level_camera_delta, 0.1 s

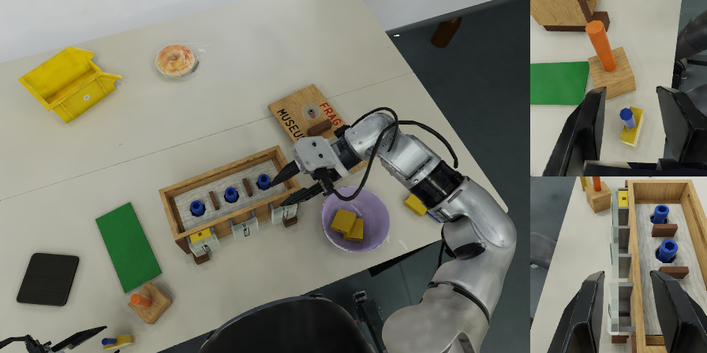R 28 523 213, -80 50 -34, -39 0 92, 34. L -246 591 -10, 65 53 54, 54 17 -82, 37. Camera 688, 0 91 42, 100 0 0

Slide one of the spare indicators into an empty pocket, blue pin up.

R500500500500500500501 L478518498482524508499
